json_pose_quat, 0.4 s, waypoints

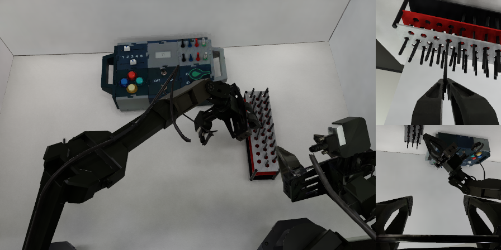R 168 -247 385, 79 22 -57, -23 97 6, 71. L 320 -235 171, -14 -67 -73, 98 0 -19, 3. Camera -31 -39 931, 43 -2 -90, -9 -100 -2
{"right": {"position": [0.168, -0.247, 0.385], "rotation": [0.456, -0.089, 0.882, 0.080], "gripper": 0.071}, "left": {"position": [0.320, -0.235, 0.171], "rotation": [0.191, 0.634, 0.680, -0.315], "gripper": 0.003}}

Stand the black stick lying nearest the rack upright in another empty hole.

{"right": {"position": [0.168, -0.247, 0.386], "rotation": [0.456, -0.089, 0.882, 0.081]}, "left": {"position": [0.320, -0.235, 0.145], "rotation": [0.189, 0.632, 0.681, -0.317], "gripper": 0.000}}
